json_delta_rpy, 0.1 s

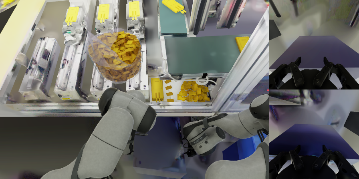R 321 -208 287, 3 41 -91, -100 -1 -4, 88. L 342 136 290, -1 -39 -92, 100 -6 2, 88. Camera 10 18 1558, 53 7 -85, -1 -100 -9

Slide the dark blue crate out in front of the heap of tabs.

{"right": {"position": {"x": -8.6, "y": -9.5, "z": -0.3}, "rotation": {"roll": -0.6, "pitch": -0.1, "yaw": 0.0}}, "left": {"position": {"x": -8.6, "y": -11.3, "z": 0.2}, "rotation": {"roll": -0.4, "pitch": 0.0, "yaw": 0.0}}}
